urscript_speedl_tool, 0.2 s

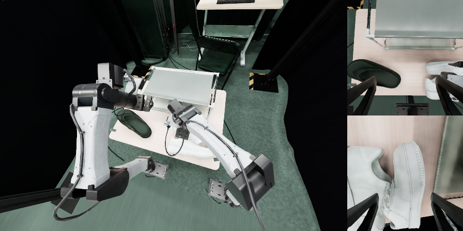R -14 581 206, -8 98 16, 28 -14 95, 85. L -203 402 282, 13 87 47, 97 -1 -26, 97. Camera 717, -11 89 45, 99 13 0

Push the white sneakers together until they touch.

speedl(in_tool([-0.070, -0.031, -0.196, 0.00, 0.00, 0.00]), a=5) # right
rq_move(15) # right
speedl(in_tool([0.000, 0.000, 0.000, 0.00, 0.00, 0.00]), a=5) # left
rq_move(0) # left
